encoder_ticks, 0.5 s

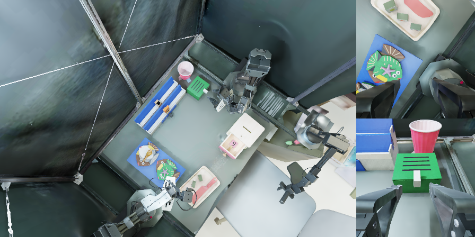R joints 27 -3 63 -54 80 156, 105 -294 97, 90 -1 -44, -1 -100 -2, 41. L joints -17 -34 31 0 92 42, -44 296 232, -1 0 -100, -51 86 0, 52. Camera -40 195 1511, 14 -17 -97, -78 -62 -1
2352,2016,2763,1433,2962,3819,41,1859,1665,2399,2045,3097,2527,52

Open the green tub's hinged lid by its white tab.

2306,2044,2790,1387,2936,3835,42,1859,1665,2399,2045,3098,2527,52
